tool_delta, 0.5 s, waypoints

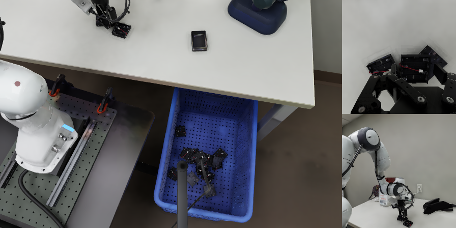R -266 796 754, 0 100 0, -70 0 71, 78. Camera 831, 0 92 39, 100 0 0

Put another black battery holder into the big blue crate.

R493502509500500499499
